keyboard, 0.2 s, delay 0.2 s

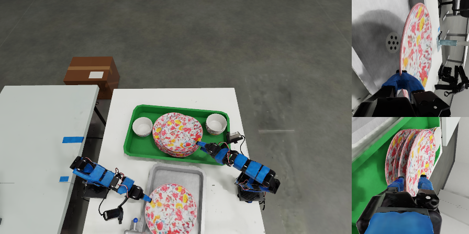R 107 787 334, -65 57 51, -47 -82 32, 31. L -112 815 120, 77 55 -32, 48 -84 -26, 2. Camera 934, -1 85 53, 100 1 0

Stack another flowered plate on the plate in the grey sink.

R> a1 r1 w2 e1 x1 L> d1 f5 s4 e1 x2
